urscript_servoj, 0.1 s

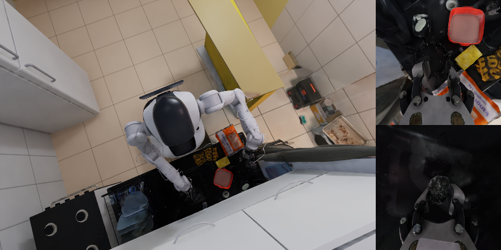R joints -62 -86 63 -67 -78 9 55, 509 -90 25, 48 14 -87, 27 -96 0, 42. L joints 90 -43 -98 -102 37 -32 -53, 437 360 223, 56 -39 -73, -57 -82 0, 35. Camera 273 -22 1631, -18 8 -98, 39 92 0
servoj([-1.0758, -1.5028, 1.0991, -1.1774, -1.3619, 0.1594, 0.9514]) # right
rq_move(166) # right
servoj([1.5656, -0.7550, -1.7117, -1.7762, 0.6536, -0.5661, -0.9280]) # left
rq_move(180) # left

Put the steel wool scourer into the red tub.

servoj([-1.0783, -1.4985, 1.0995, -1.2049, -1.3632, 0.1632, 0.9766]) # right
rq_move(255) # right
rq_move(179) # left
